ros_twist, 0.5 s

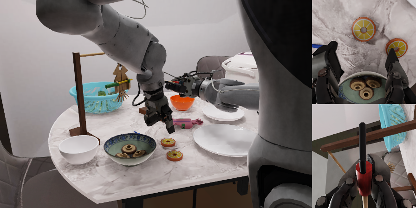R 489 -128 166, 100 5 -1, -2 27 -96, 7. L 365 40 70, -1 -28 -96, -100 0 0, 71. Camera -193 560 407, 71 -63 -32, -66 -75 0

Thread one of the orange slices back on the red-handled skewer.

right_twist: {linear: {x: 0.000, y: 0.000, z: 0.000}, angular: {x: 0.00, y: 0.00, z: 0.00}}
right_gripper: {position: 0.000}
left_twist: {linear: {x: 0.000, y: -0.022, z: -0.049}, angular: {x: 0.00, y: 0.00, z: 0.01}}
left_gripper: {position: 0.071}
